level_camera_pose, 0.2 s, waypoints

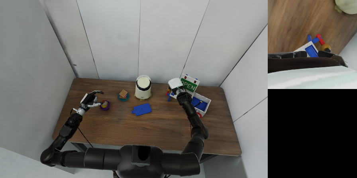R 298 1004 676, 3 99 11, -43 -9 90, 24, tips -42 133 169, -41 182 164, -32 123 100, -54 126 97, -74 129 93. L -214 904 547, 98 -19 3, -5 -10 99, 62, tips 13 112 183, 14 196 175, 16 127 110, 35 129 106, 53 131 102. Camera 1165, 0 82 57, 100 0 0
R574751419503599511457491590024t500500500i500500500m500500500r500500500l500500500 L446726387598481503495490599062t500500500i500500500m500500500r500500500l500500500

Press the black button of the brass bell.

R577747414500599515456487589037t500499500i500501500 L446726387598481503495490599069
